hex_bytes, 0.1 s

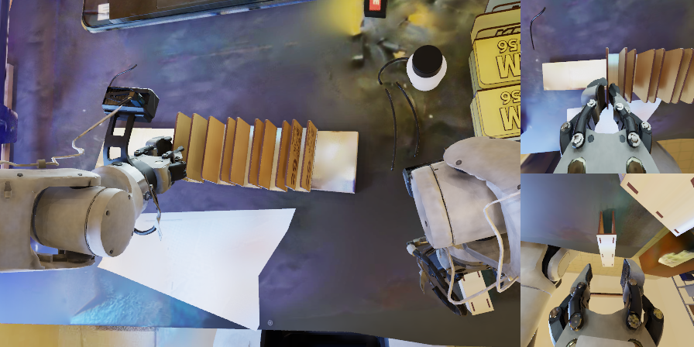R 81 754 -31, 7 95 -30, 97 1 26, 53. L -340 758 141, 6 89 45, 99 0 -12, 3. Camera 859, -26 96 13, 97 26 0

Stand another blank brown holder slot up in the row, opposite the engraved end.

8028027F97FD80B7FC90B803801802800800800FFF
